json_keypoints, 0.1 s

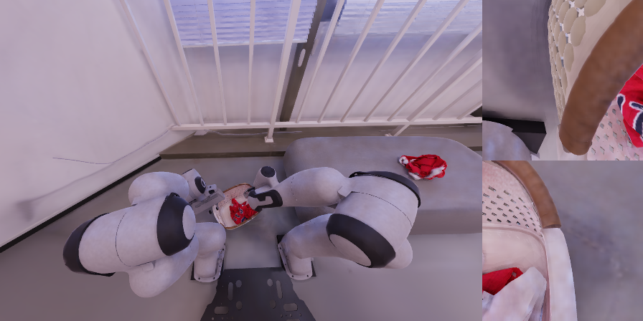R 284 -50 166, 10 9 -99, 43 -90 -4, 39. L 177 223 161, -48 -42 -77, 38 -89 25, 37. Camera -107 52 978, 63 0 -78, -2 -100 -1
{"right": {"points": [271.4, -61.1, 284.7, 271.1, -23.6, 166.9, 296.6, -76.7, 164.7]}, "left": {"points": [234.6, 273.2, 253.6, 187.8, 197.6, 168.0, 166.2, 248.9, 153.8]}}

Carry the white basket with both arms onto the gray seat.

{"right": {"points": [271.7, -62.7, 282.2, 271.1, -24.9, 164.5, 297.3, -78.2, 162.2]}, "left": {"points": [235.7, 271.2, 252.4, 189.0, 195.7, 166.5, 167.4, 248.0, 152.1]}}
